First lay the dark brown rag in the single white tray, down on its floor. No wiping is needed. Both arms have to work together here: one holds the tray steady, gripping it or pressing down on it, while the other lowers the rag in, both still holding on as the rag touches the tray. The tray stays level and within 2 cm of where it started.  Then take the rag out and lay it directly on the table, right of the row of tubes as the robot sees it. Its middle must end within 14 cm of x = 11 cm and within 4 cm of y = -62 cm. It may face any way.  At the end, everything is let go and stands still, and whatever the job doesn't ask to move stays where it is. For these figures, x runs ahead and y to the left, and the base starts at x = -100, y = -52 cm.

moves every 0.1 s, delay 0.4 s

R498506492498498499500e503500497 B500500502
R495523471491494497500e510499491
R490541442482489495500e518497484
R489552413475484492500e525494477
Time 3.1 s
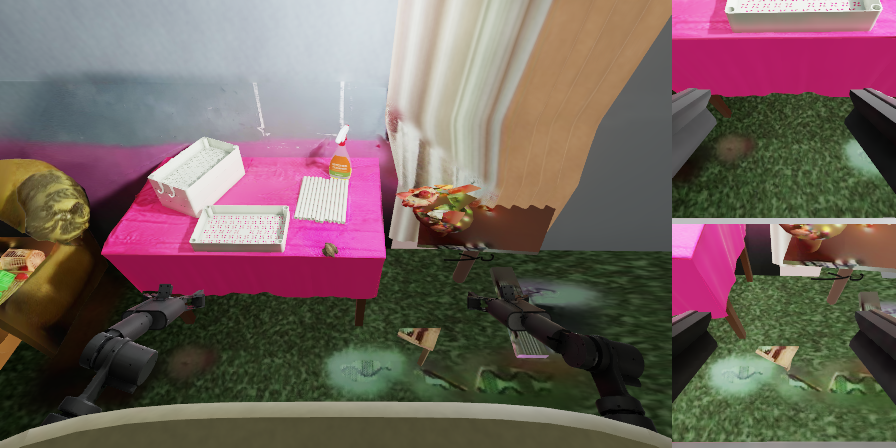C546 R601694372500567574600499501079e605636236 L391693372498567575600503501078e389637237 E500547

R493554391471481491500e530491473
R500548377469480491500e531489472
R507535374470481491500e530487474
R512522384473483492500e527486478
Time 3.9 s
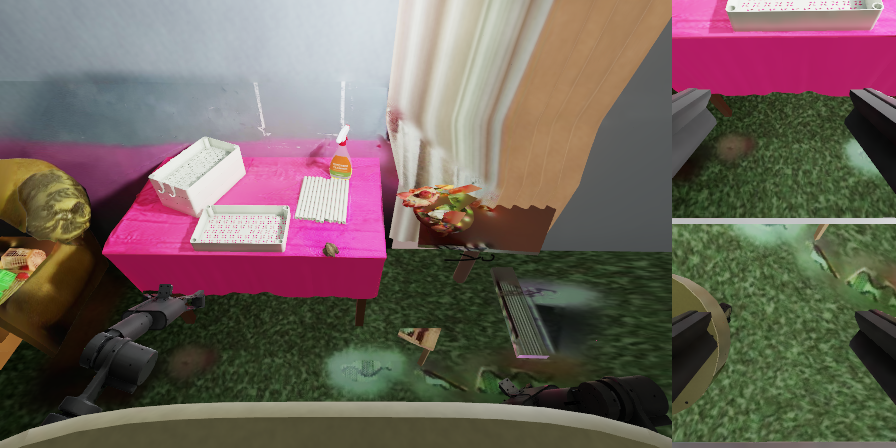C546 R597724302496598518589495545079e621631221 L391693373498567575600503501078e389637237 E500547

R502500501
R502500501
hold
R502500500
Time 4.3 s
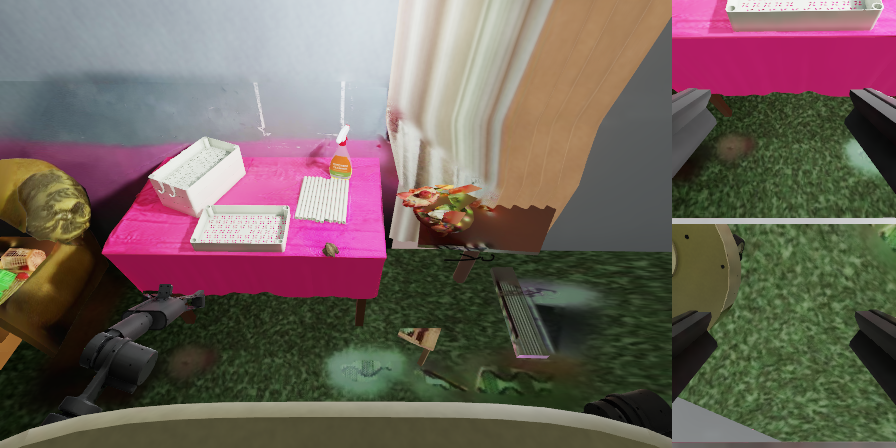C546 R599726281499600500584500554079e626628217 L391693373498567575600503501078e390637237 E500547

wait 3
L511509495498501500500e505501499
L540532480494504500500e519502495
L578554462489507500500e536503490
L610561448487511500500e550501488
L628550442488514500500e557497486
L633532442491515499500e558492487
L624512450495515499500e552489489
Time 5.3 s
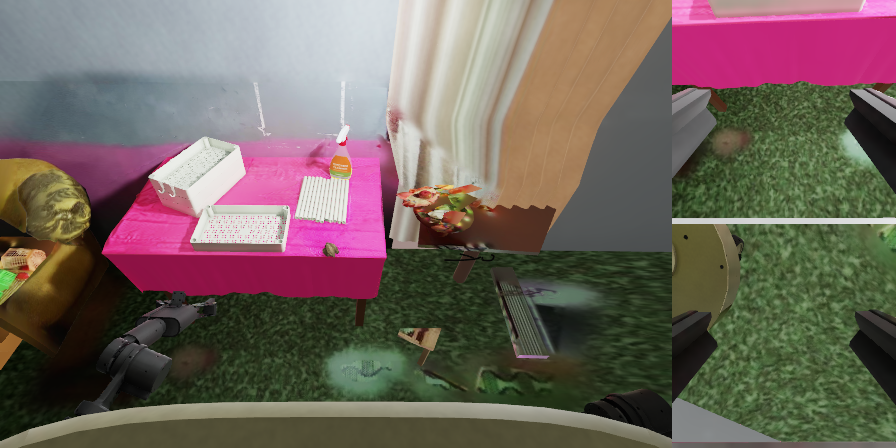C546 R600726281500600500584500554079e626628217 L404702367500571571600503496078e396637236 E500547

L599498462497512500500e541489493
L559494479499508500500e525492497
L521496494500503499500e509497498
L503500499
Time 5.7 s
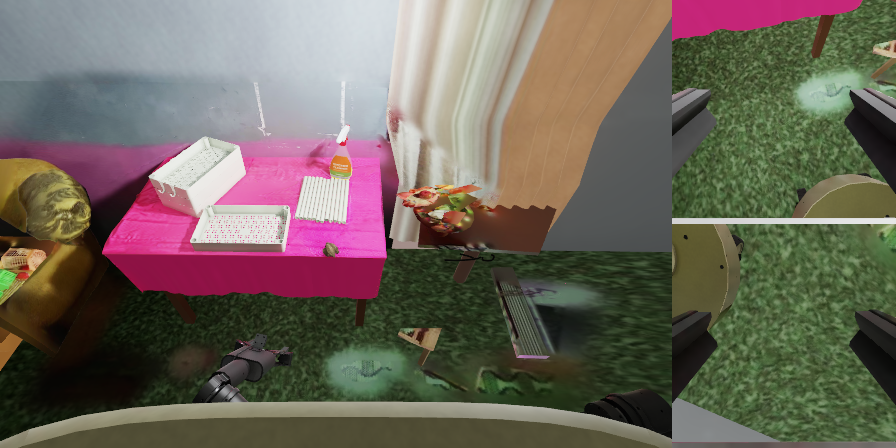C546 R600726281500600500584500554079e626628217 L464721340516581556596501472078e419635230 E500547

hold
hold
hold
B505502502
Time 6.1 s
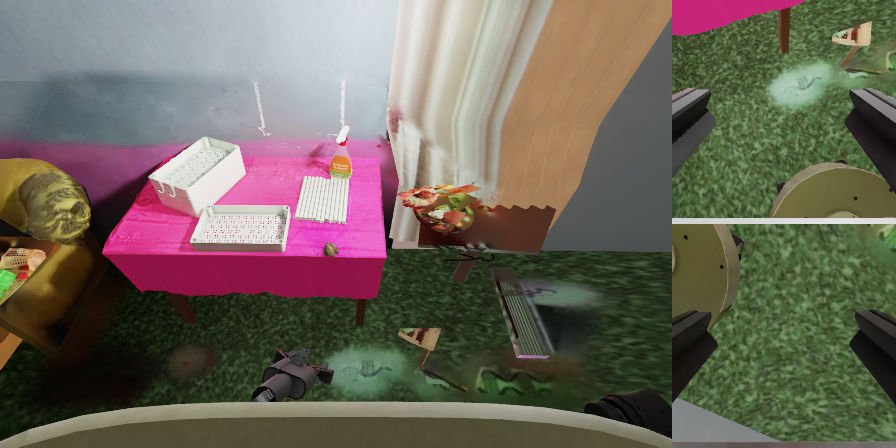C546 R600726281500600500584500554079e626628217 L479719336520582554594500466078e427633230 E500547

B509504503
B514506504
B517507505
B518507506
B518508506
B517508505
B517508505
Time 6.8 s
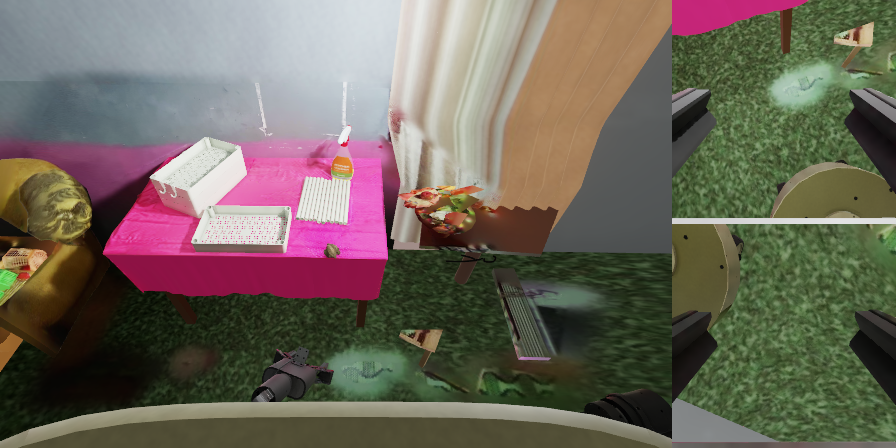C546 R601731281500600500584500555079e627633217 L480724336520582554594500466078e428638229 E500547

B517508505
B517508505
B518508505
B518508505
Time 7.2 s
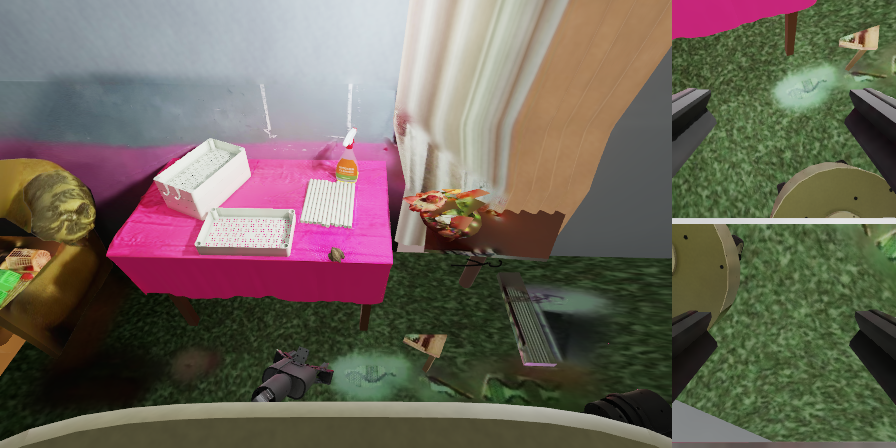C546 R604730283500600500584500555079e631632219 L483723337519582554594500466078e431637230 E500547

B518508505
B517508506
B517508506
B517508506
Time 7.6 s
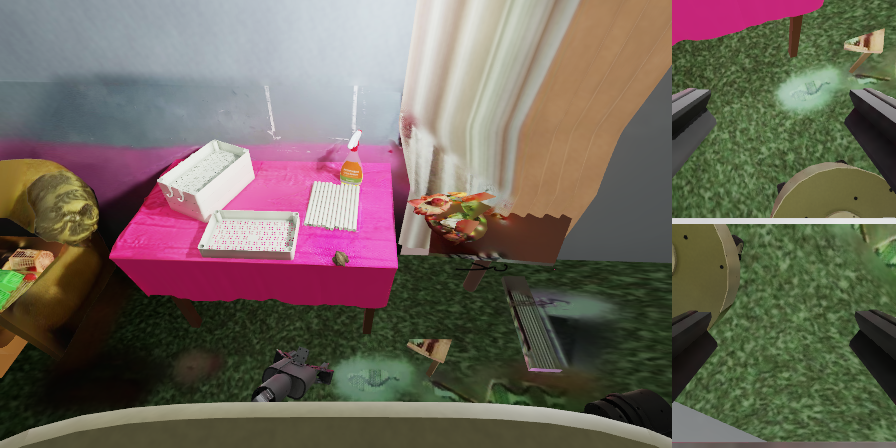C545 R605725284500600500584500554079e631627220 L484718339520582554594500465078e432631233 E500547

B517507505
B518507505
B518507505
B518508505
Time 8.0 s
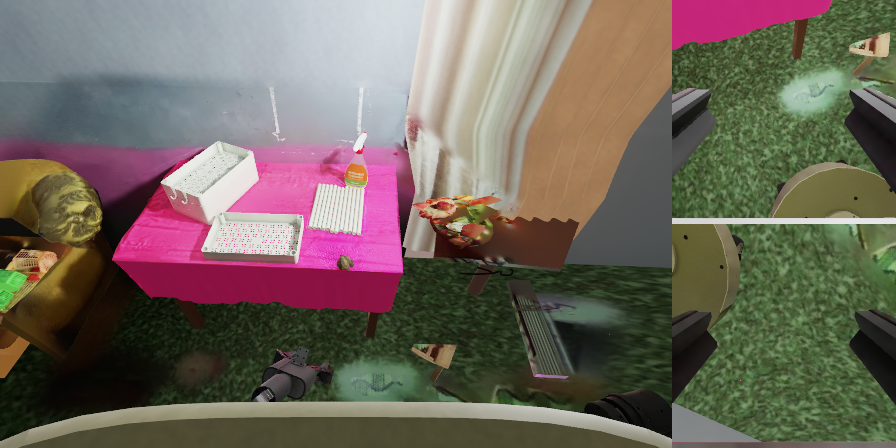C546 R604729284500600500583500556079e632630220 L483722336519582554594500467078e432635230 E500547

B517508505
B517508505
B517508505
B517508505
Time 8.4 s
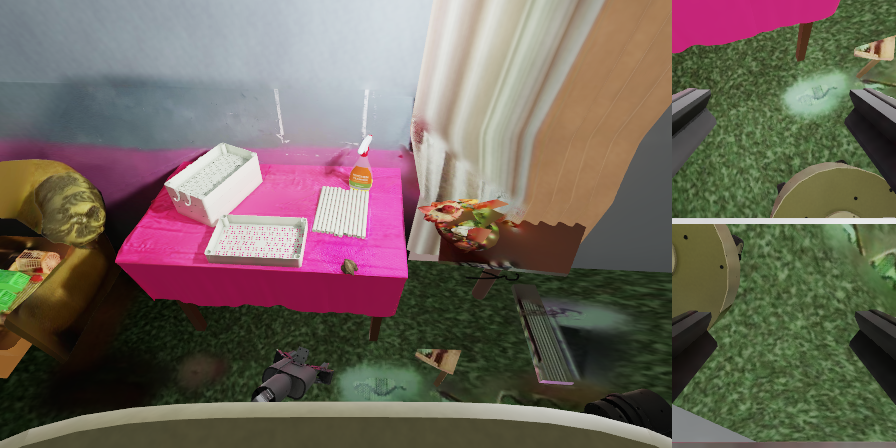C545 R603725284500600500584500554079e629627219 L483718339520582554594500465078e430632233 E500547

B518508506
B518508506
B518508506
B518508505
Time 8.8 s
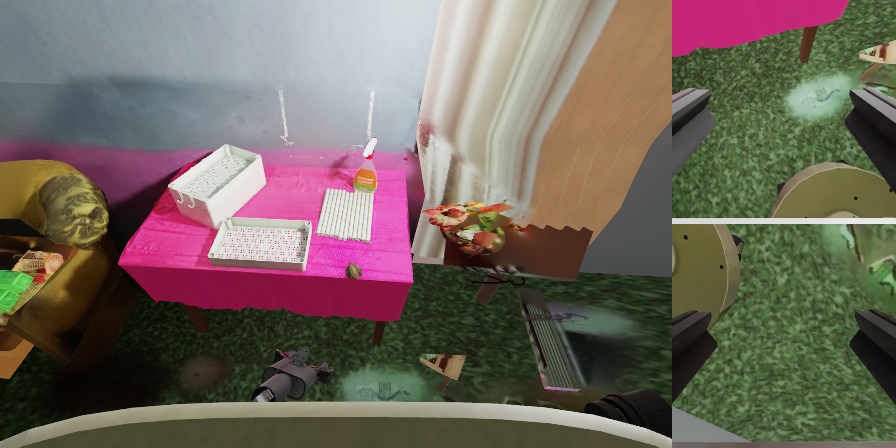C546 R602730281500600500584500554079e628631217 L482723336520582554594500465078e429636230 E500547

B517508505
B517508505
B517508505
B517508505
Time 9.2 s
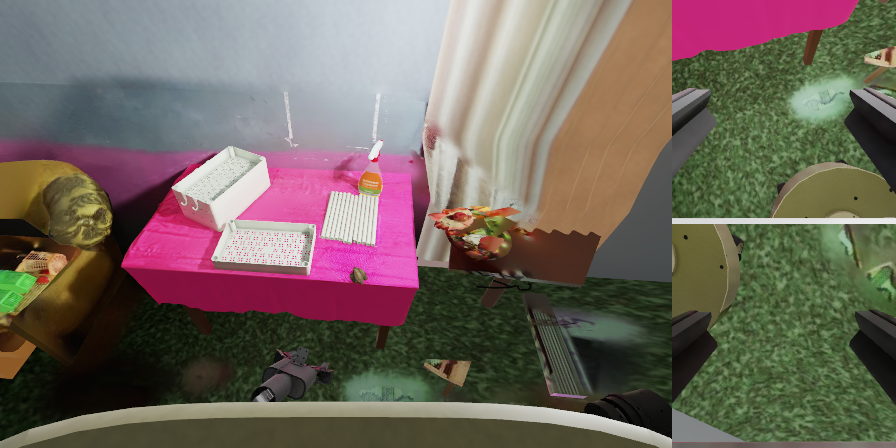C546 R604729278500600500584500555079e631631214 L483722332519582554594500466078e431636226 E500547

B518508505
B518508505
B518507506
B518507506
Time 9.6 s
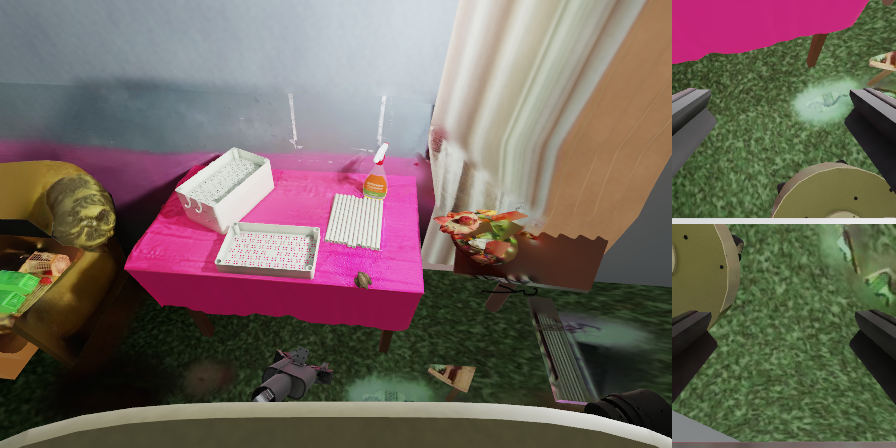C546 R600729280500600500585500553079e625631215 L480722336521582554593500464078e426636231 E500547

B517507505
B517508505
B517508505
B517508505
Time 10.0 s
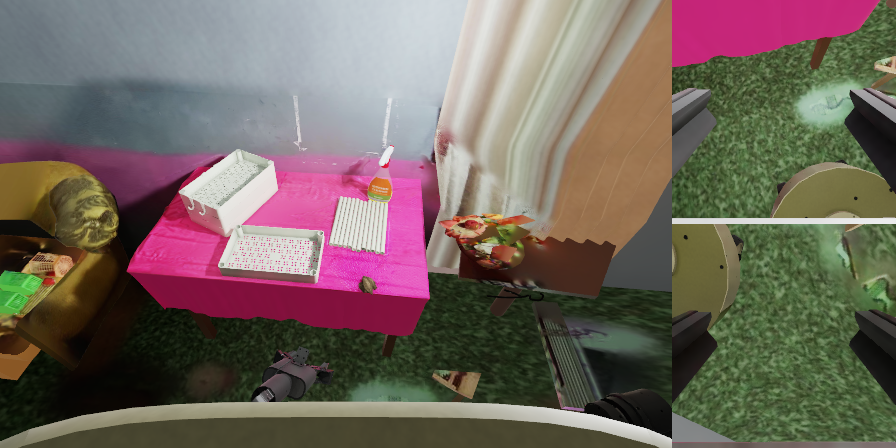C546 R598730279500600500584500554079e624632215 L478723334520582554594500465078e425636229 E500547

B518508505
B518508506
B518508505
B518508505
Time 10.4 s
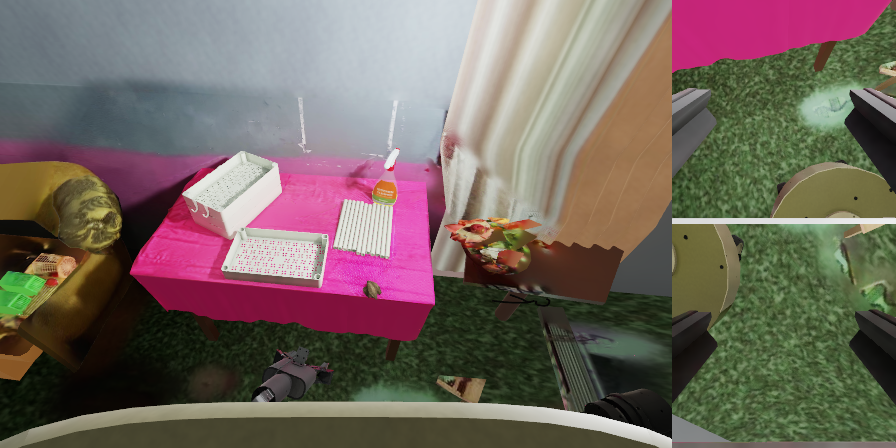C546 R600726283500600500584500554079e626628219 L479719338520582554594500465078e427633232 E500547

B517508505
B517508505
B517508506
B517507506
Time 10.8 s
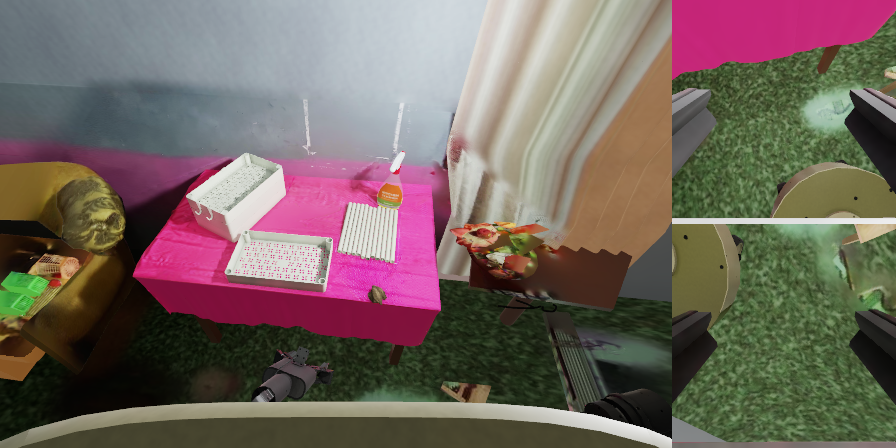C546 R601725280500600500584500554079e626627215 L481718335520582554594500465078e427631229 E500547

B518507505
B518507505
B518508505
B518508505
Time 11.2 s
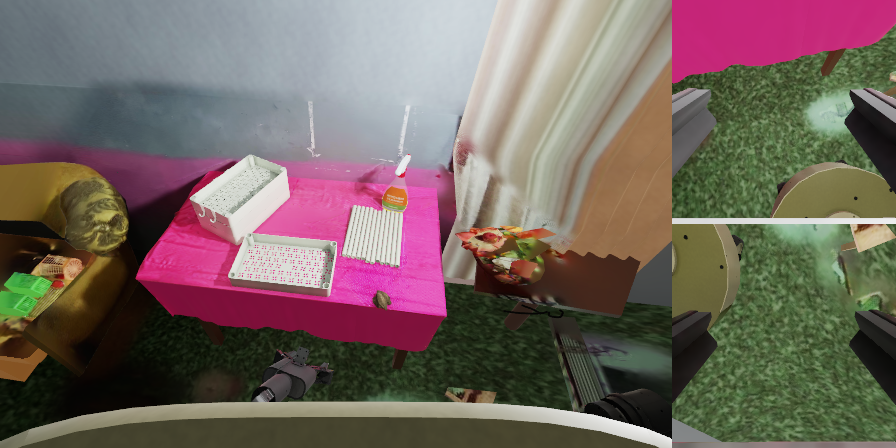C546 R604730283500600500583500555079e631632218 L483723336519582554594500467078e432637229 E500547

B517508505
B517508506
B517508506
B517508505
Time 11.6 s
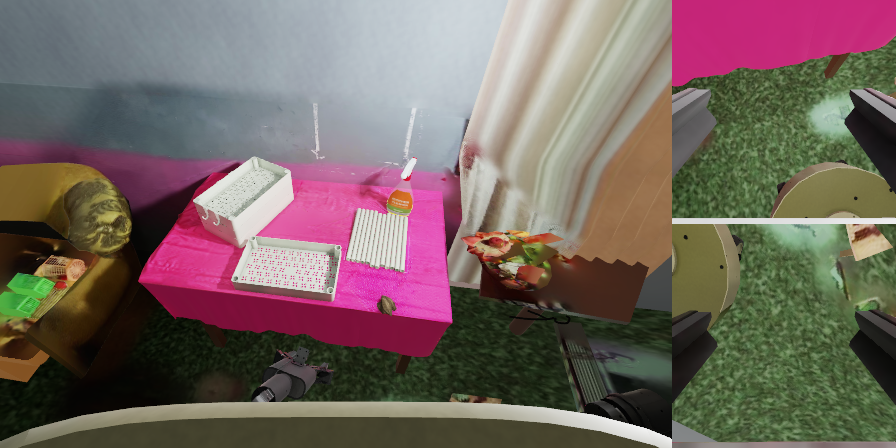C546 R603731280500600500584500554079e629633215 L483724334520582554594500466078e430638228 E500547

B518508505
B518508505
B518508505
B518508505
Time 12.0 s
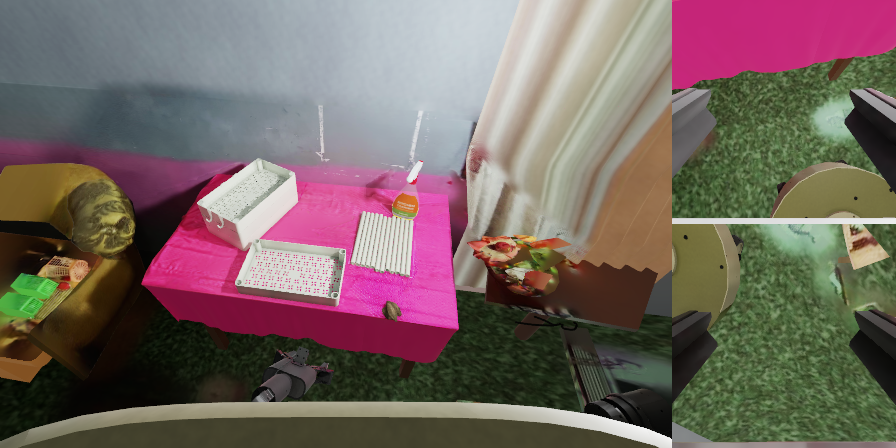C546 R601729283500600500584500555079e628631218 L481722337519582554594500466078e429636230 E500547

B517507505
B517507505
B517507506
B517508506
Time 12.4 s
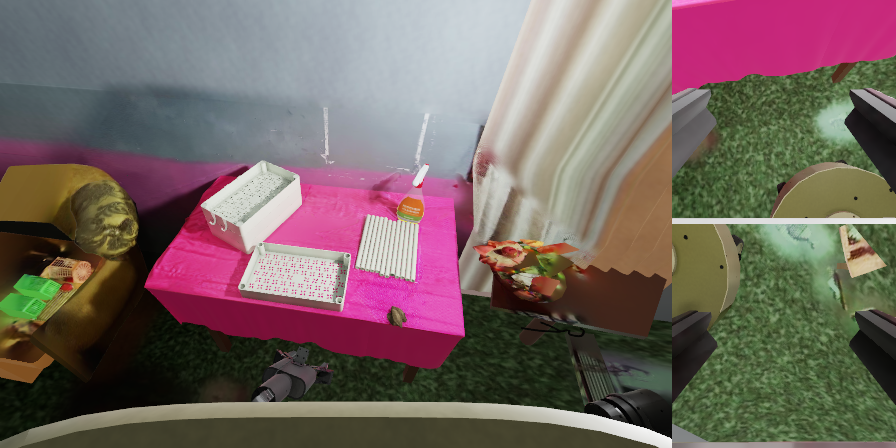C546 R606731286500600500584500554079e632633221 L486724340520582554594500466078e433637234 E500547

B518508506
B518508505
B518508505
B518508505
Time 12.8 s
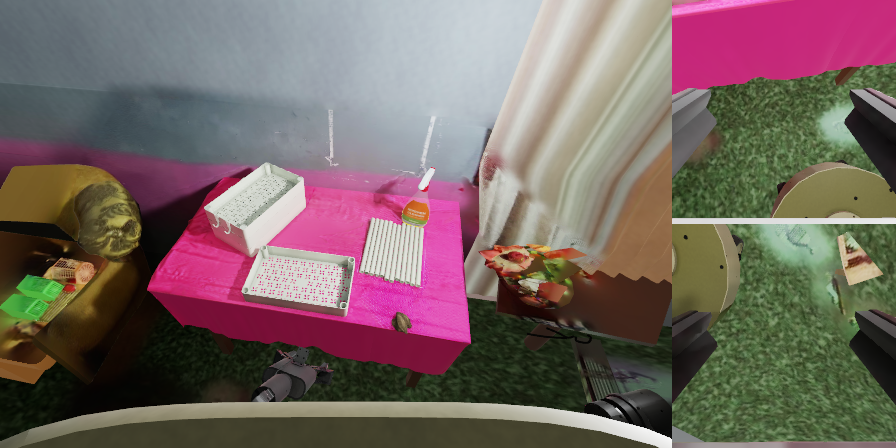C546 R603729281500600500584500555079e630631217 L482722335519582554594500466078e430636229 E500547

B517508505
B517508505
B517507505
B518507505
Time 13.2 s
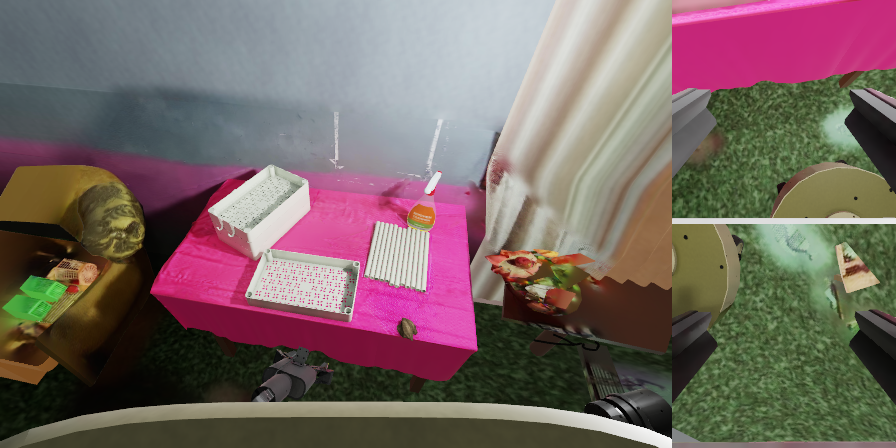C547 R604736279500600500584500554079e629638215 L484729335520582554594500465078e430643229 E500547

B518507505
B518508505
B518508506
B517508506
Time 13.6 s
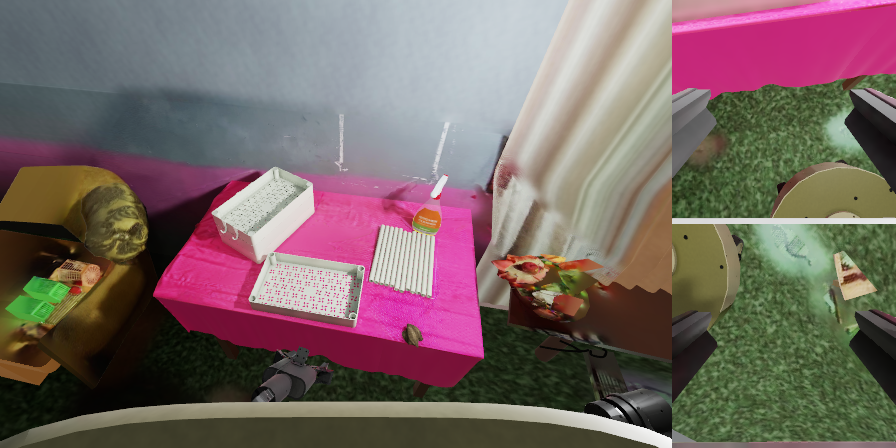C546 R602730281500600500584500555079e629632217 L482723335519582554594500466078e430637229 E500547

B517508505
B517508505
B518508505
B518508505
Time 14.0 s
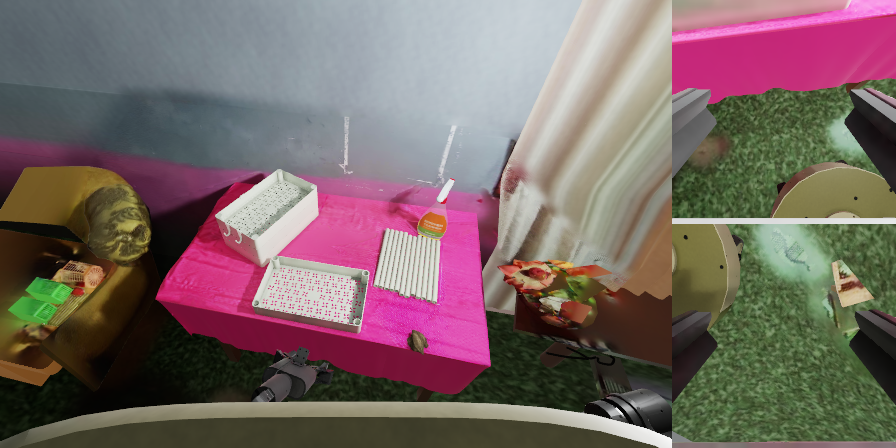C546 R601726284500600500584500554079e627628219 L481719339520582554594500465078e428632233 E500547

B518507505
B518507506
B517507506
B517508505
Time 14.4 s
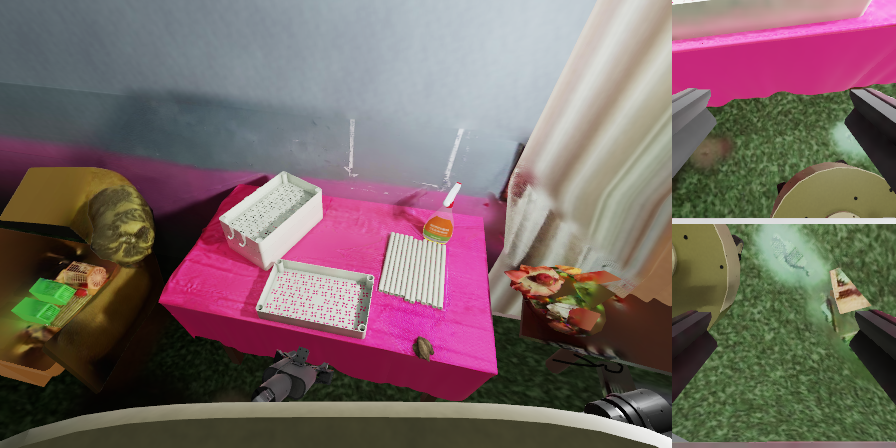C546 R602729281500600500584500554079e627631216 L481722336520582554594500465078e428636230 E500547

B517508505
B518508505
B518508505
B518508505
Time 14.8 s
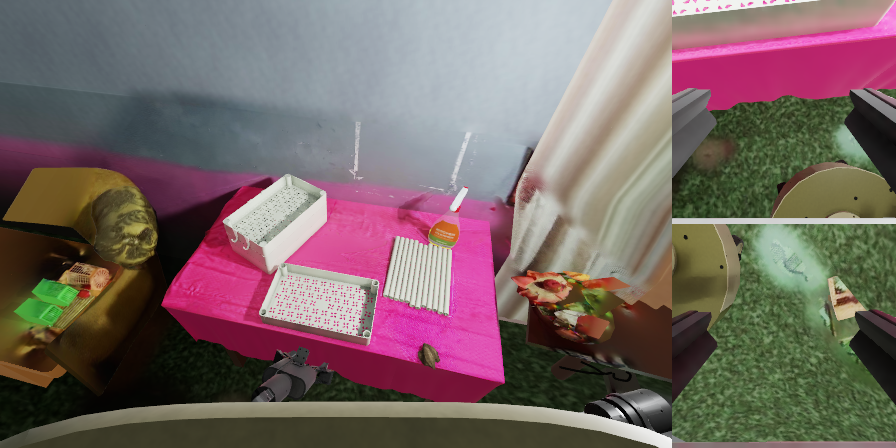C546 R603730281500600500584500554079e629632216 L482723335520582554594500466078e430637229 E500547

B518508505
B517507506
B517507506
B517507505
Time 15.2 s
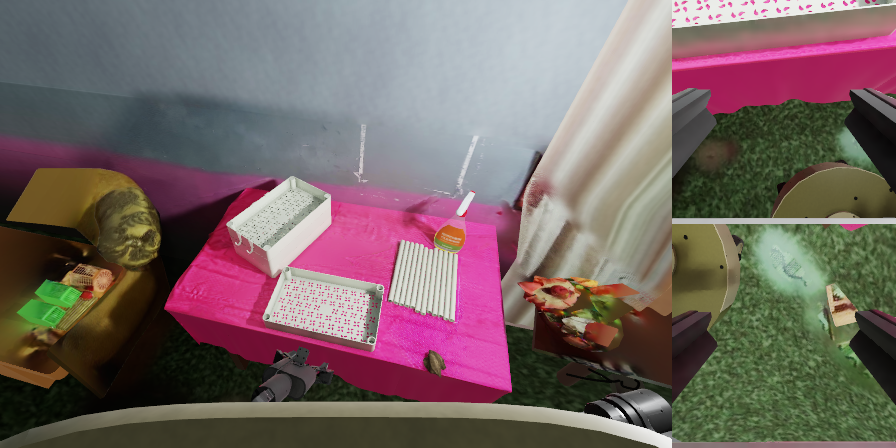C545 R602726279500600500584500554079e628628214 L482719334520582554594500465078e429633228 E500547

B518508505
B518508505
B518508505
B518508505
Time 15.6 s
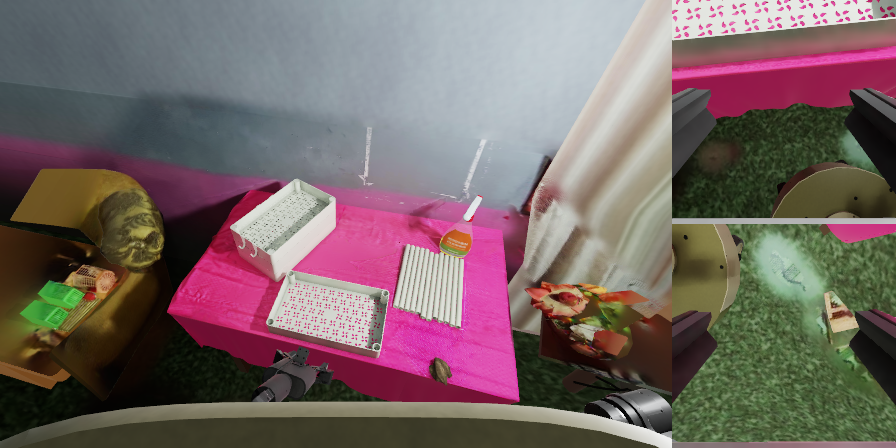C546 R601726282500600500583500555079e628628218 L480719336519582554594500466078e429632229 E500547

B517508505
B517508505
B517507506
B518507506
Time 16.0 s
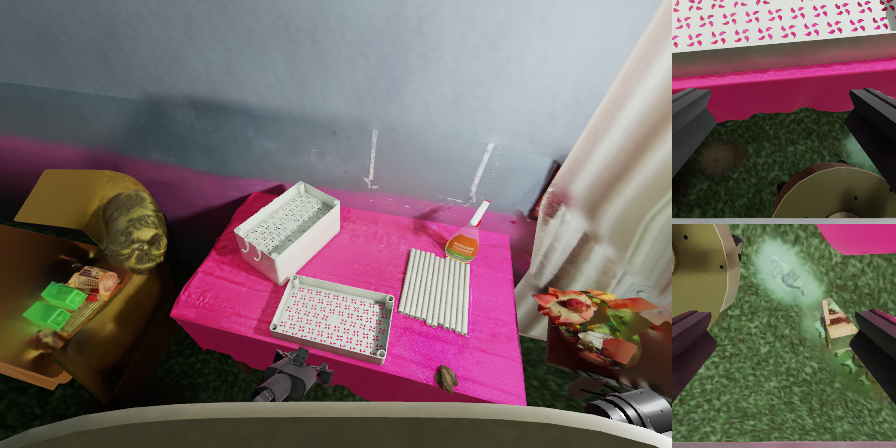C546 R605728282500600500584500554079e631630218 L484721337520582554594500466078e432635230 E500547

B518507506
B518508505
B518508505
B517508505
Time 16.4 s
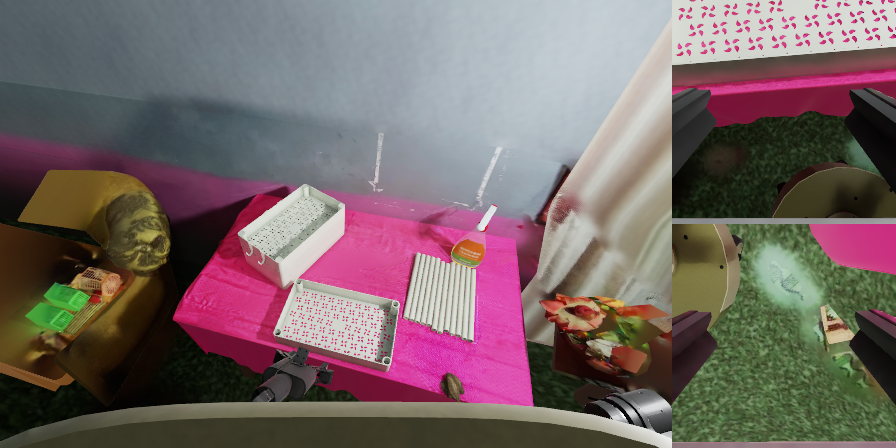C546 R600728277500600500585500553079e625630212 L481721334521582554593500464078e426635229 E500547

B517508505
B517507505
B518507505
B518507505
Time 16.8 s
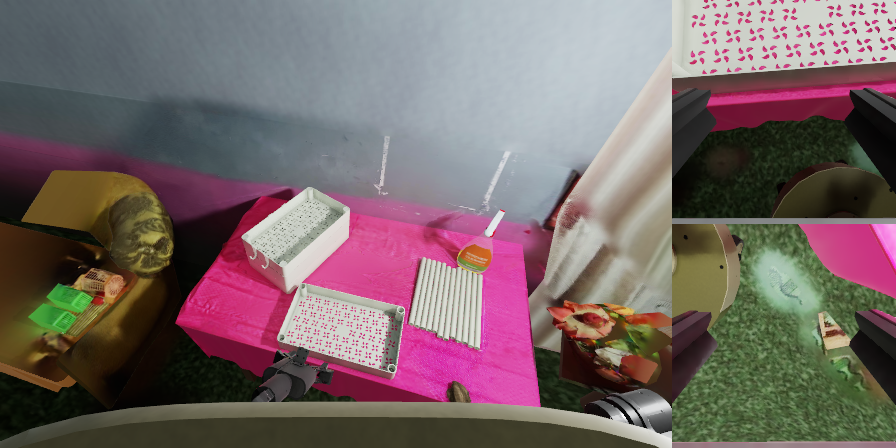C546 R605727285500600500584500555079e632629221 L485720339519582554594500466078e433634233 E500547

B518508506
B518508506
B518508505
B517508505
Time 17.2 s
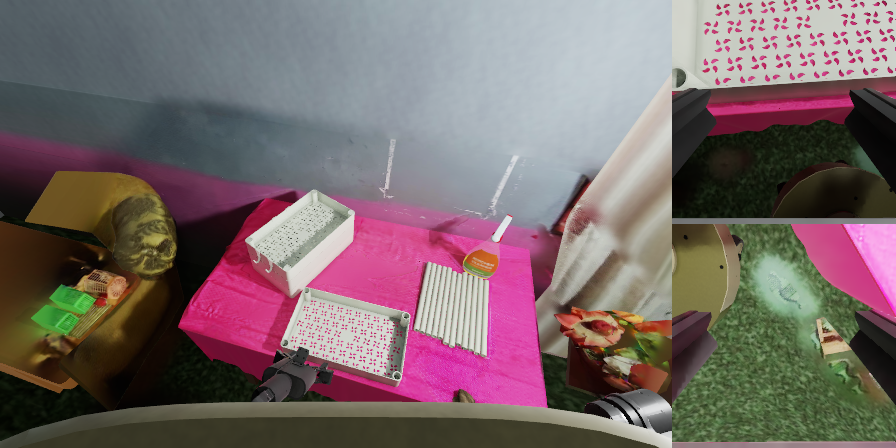C547 R603730280500600500584500555079e629632216 L482723334520582554594500466078e430637228 E500547

B517507505
B517507505
B518507505
B518508506
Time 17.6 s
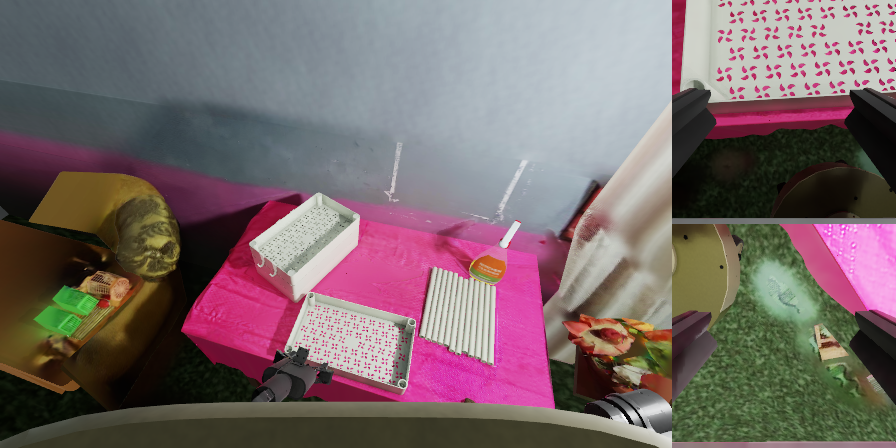C546 R601729278500600500585500553079e626631213 L482722335521582554593500464078e427636230 E500547

B518508506
B518508505
B517508505
B517507505
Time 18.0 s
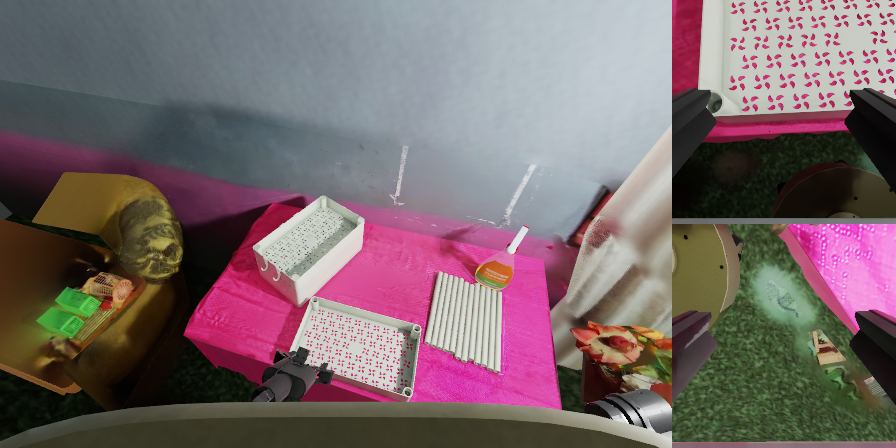C546 R605730281500600500584500555079e632632216 L485723334519582554594500466078e433636228 E500547

B517507505
B518507505
B518508505
B518508506
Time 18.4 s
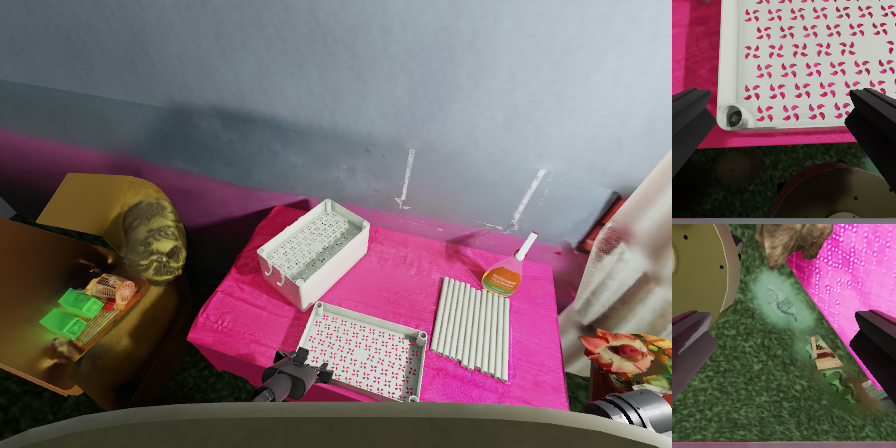C546 R603728279500600500584500554079e628630214 L483721335520582554594500465078e429635229 E500547

B518508506
B518508505
B517507505
B517507505
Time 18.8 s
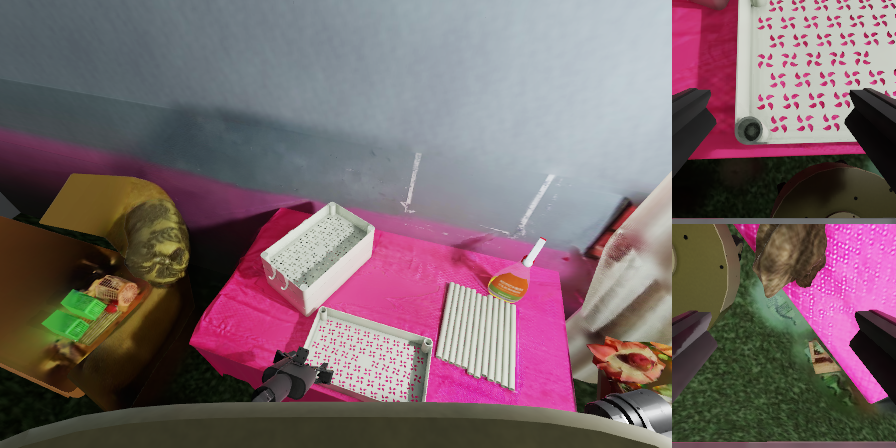C546 R608731285500600500583500556079e635633221 L487724337519582554594500467078e436638230 E500547

B513505504
B508504503
hold
hold
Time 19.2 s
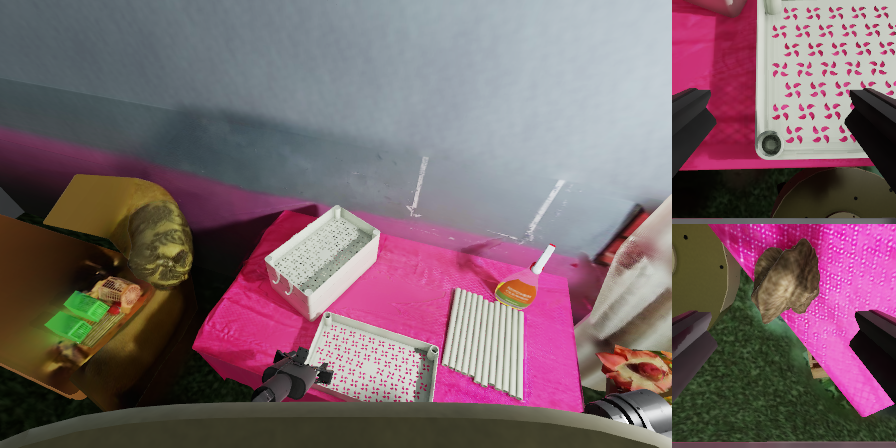C546 R607729279500600500584500554079e633631214 L486722334520582554594500466078e434636227 E500547

hold
hold
hold
R500506501500499500500 L498505502500500501470
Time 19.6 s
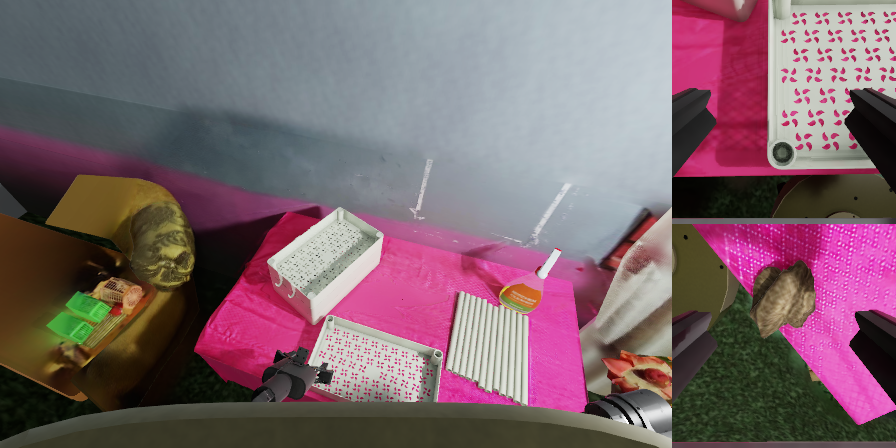C546 R603725280500600500584500554079e629627216 L483718335520582554594500466078e430632229 E500547

R499511501 L497510504500500501470
R499512501500498500500 L496511504500499500479e484506514
R499511501 L497509505e479507516
R499509501500499500500 L497509505501501501491
R499509501 L499508505500501501489
R499508501500498500500 L500508505500500500491e488503516
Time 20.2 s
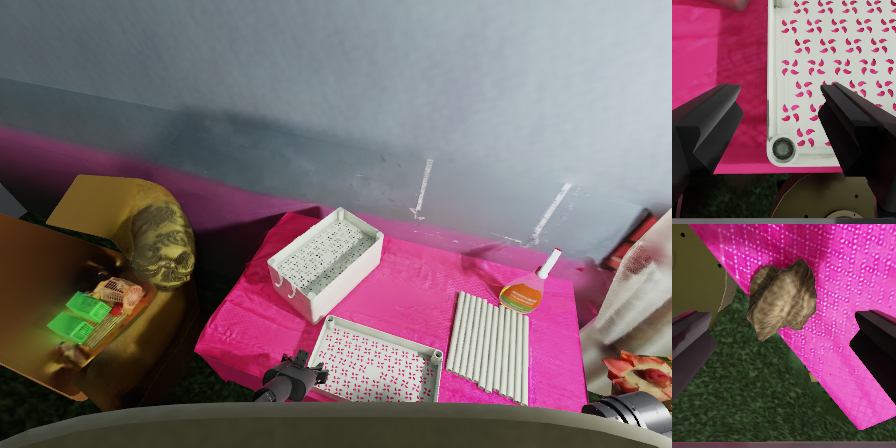C546 R604728280500600500583500555079e629627216 L482721334519582554594500467047e430632230 E500547

R500507501e503499504 L500506505e484504518
R500506501e503499503 L498506504
R500506500 L500505504
R499505500 L500504503
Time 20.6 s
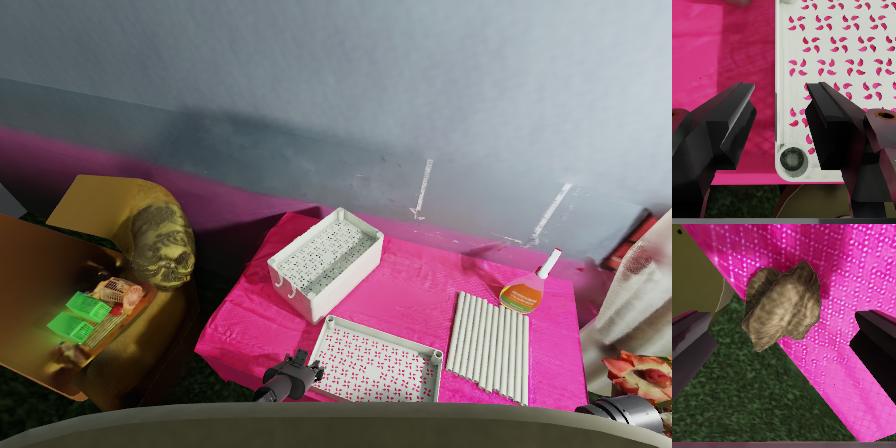C546 R603732280500600500582500557079e628628217 L481725336519582554594500467033e424634235 E500547

R500504500 L500503502500500500496e487502516
R500504501 L501503503e485502519
R500504500 L499504504
R500503500 L501503503
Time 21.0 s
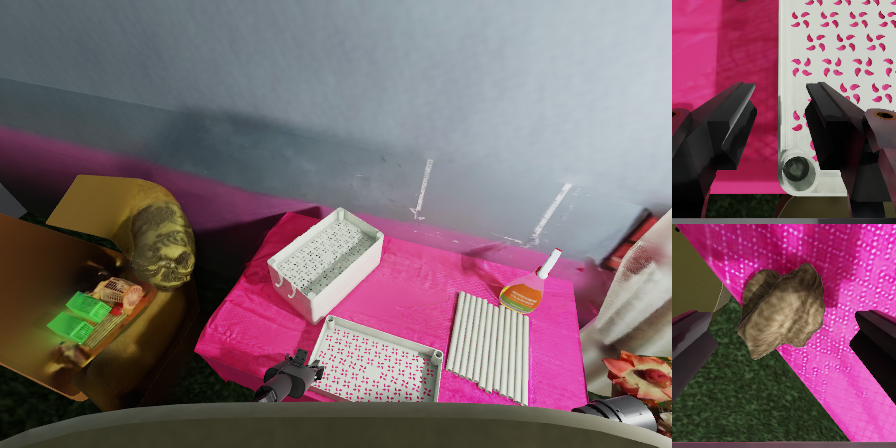C546 R603735281500600500582500558079e628628218 L481728338519582554594500467033e421634241 E500547

R500503500 L501503502
R499503500 L501502501e492500513
R499503500 L500502502e490500515
R500503500 L499503503
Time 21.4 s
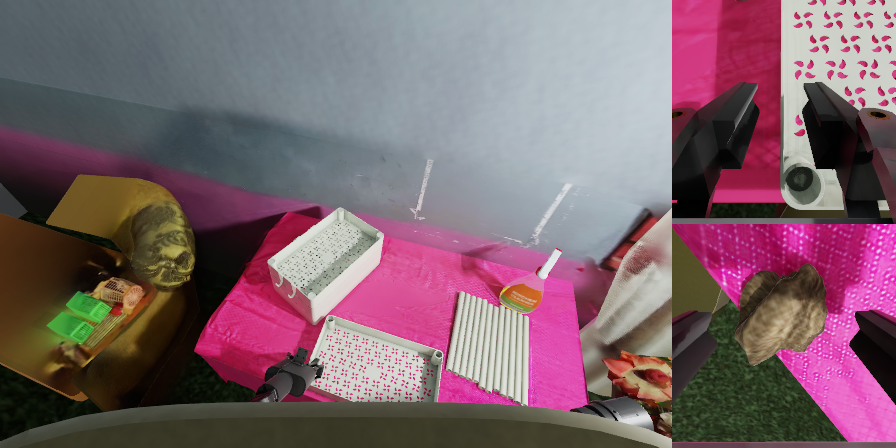C546 R603737281500600500582500558079e627628218 L481729339519582554594500467030e417635246 E500547

R500503501 L500503502
R500503501 L501502502
R500503500 L501502502
R500503500 L501502502e497499508
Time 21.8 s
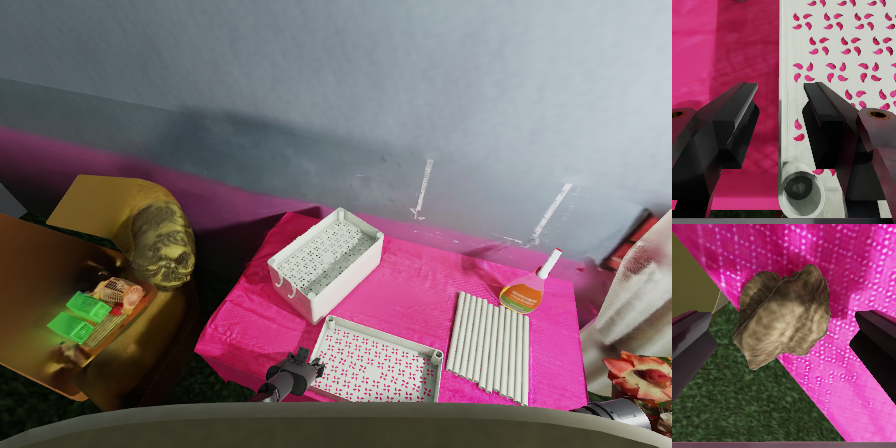C546 R603738281500600500582500558079e627628218 L482730340519582554594500467030e415634249 E500547

R500502500 L501502502e497499509
R500502500 L500502502
R500502500 L500502501
hold
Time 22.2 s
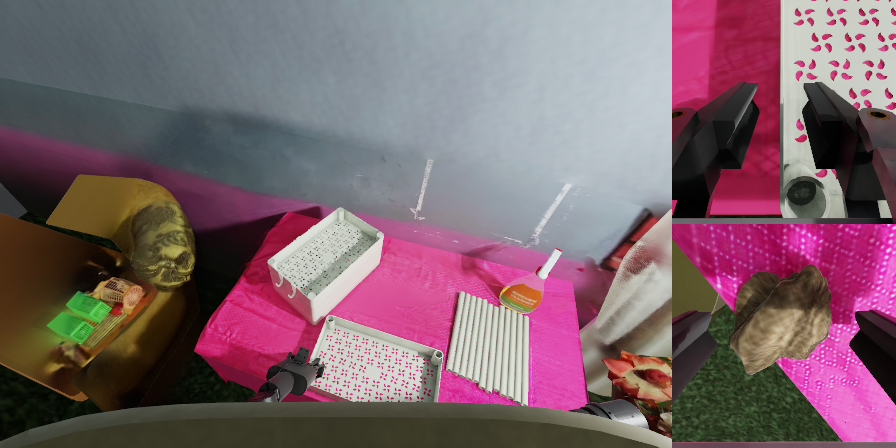C546 R603739281500600500582500558079e626629219 L482731340519582554594500467030e416634251 E500547

hold
hold
hold
R499501501500499500495 L500500500500500500495
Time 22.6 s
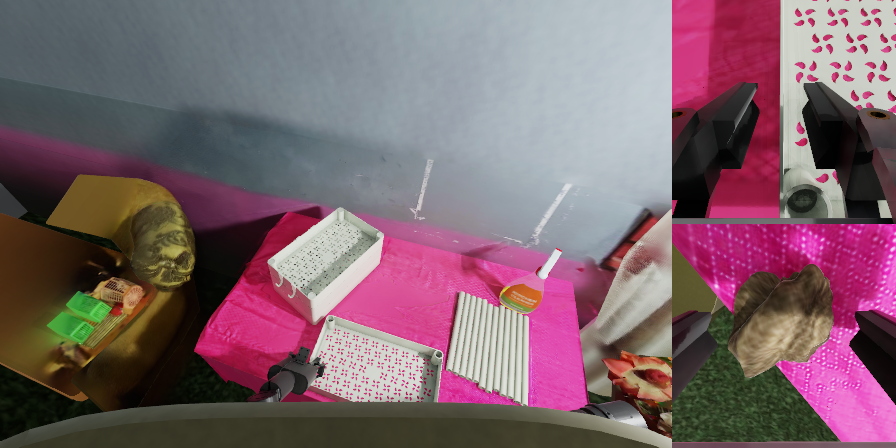C546 R603740281500600500582500558079e626629219 L482732341518582554594501467030e415634253 E500547

R499500502500499500495 L500500500500500500495
R499500501500500500492 L500500500500500500492
R500500500500500500492 L500500500500500500492
R500500500500500500492 L500500500500500500492
R500500500500500500492 L500500500500500500492
R500500500500500501492 L500500500500500500493
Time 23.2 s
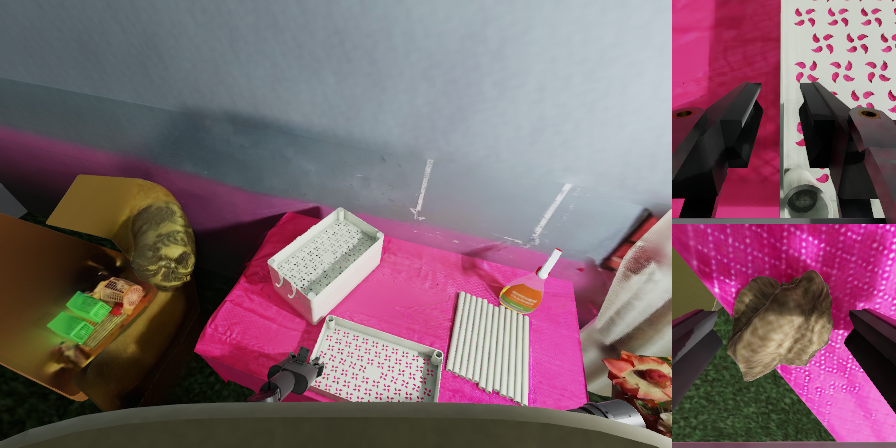C546 R603740281500600500581500558074e626629219 L482732341518582554594501467024e415634253 E500547

R500500500500500500492 L500500500500500500494
R500500500500500500492 L499500500500500500495
R500500500500500500492 L500500500500500500495
R500500500500500500492 L500500500500500500495
